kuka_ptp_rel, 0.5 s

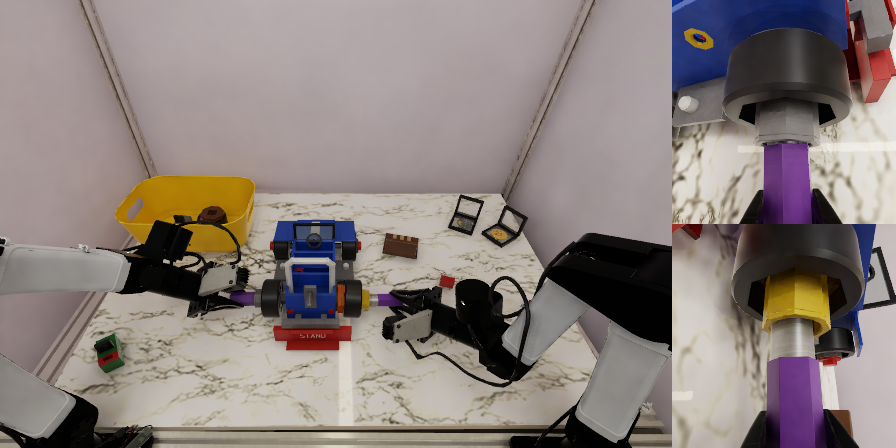R joints 40 103 17 68 -9 -73, 280 -135 53, 62 72 -30, 44 0 90, 29. L joints -19 86 38 -9 38 66, 278 206 59, 23 -70 -67, -96 -4 -29, 28. Camera -161 -1 647, 76 0 -65, 0 -100 1

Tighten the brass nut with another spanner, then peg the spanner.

R: PTP_REL {A1 -0.04, A2 1.21, A3 -0.26, A4 2.16, A5 -0.03, A6 -0.92}
R: GRIP(0.0)
L: GRIP(0.0)
